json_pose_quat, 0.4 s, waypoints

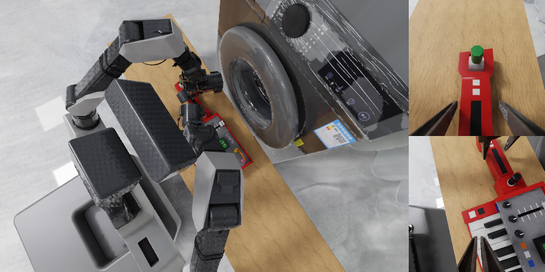R 224 41 439, -1 14 -99, 94 -33 -5, 0. L 343 227 377, 3 24 -97, 100 0 3, 58. Camera 186 -105 1167, 13 19 -97, 83 -56 0
{"right": {"position": [0.224, 0.041, 0.439], "rotation": [0.057, -0.816, -0.574, -0.037], "gripper": 0.000}, "left": {"position": [0.343, 0.227, 0.377], "rotation": [0.078, -0.701, -0.703, -0.096], "gripper": 0.058}}

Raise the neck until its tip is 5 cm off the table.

{"left": {"position": [0.341, 0.230, 0.367], "rotation": [0.080, -0.701, -0.703, -0.094], "gripper": 0.059}}
